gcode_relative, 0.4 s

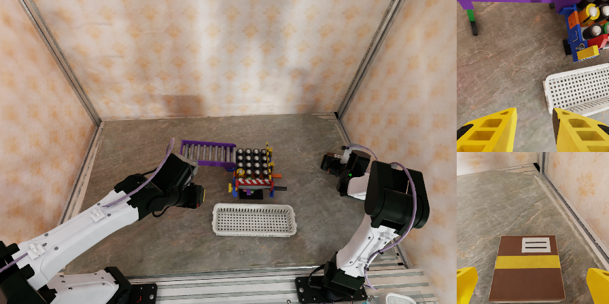R 429 -464 69, 82 -28 -49, -32 -95 0, 92. L 243 95 180, 46 -32 -83, -27 -94 21, 32. Camera -119 16 833, 62 -4 -78, -5 -100 2

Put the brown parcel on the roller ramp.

T1 G91 G1 X10.7 Y-3.9 Z-13.5 A0.1 B-0.4 C0.1 S92.8
T2 G91 G1 X0.0 Y0.0 Z0.0 A0.0 B0.0 C0.0 S31.8
